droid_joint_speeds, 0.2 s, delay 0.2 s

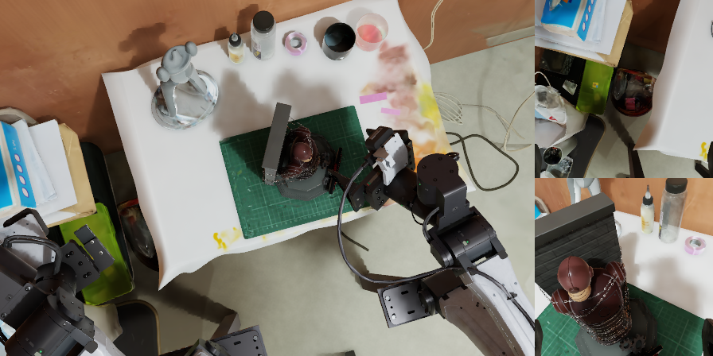R joints 11 51 41 -21 -19 -5, 290 -118 231, 74 48 -48, 50 -86 -9, 97. L joints 33 80 103 -85 7 13, 254 369 321, 45 14 -88, 31 -95 1, 98. Camera 162 79 1157, 14 -5 -99, -28 -96 1

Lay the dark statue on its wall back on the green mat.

[-0.30, 0.55, -0.34, 0.71, -0.71, -0.54, 0.00, 0.00, 0.00, 0.00, 0.00, 0.00, 0.00, 0.00]
